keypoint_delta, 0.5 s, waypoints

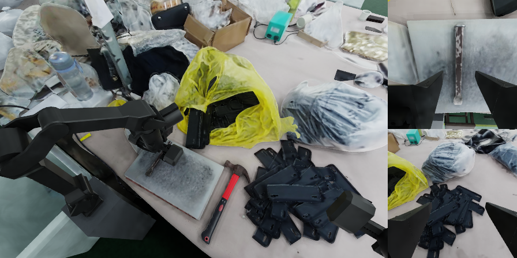R 353 391 51, 43 63 64, 83 0 -56, 86. L -127 628 278, 2 100 0, 87 -1 -50, 51. Camera 681, 0 85 52, 100 0 0

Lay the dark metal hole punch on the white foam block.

R500500500 L500518499456500525544498474
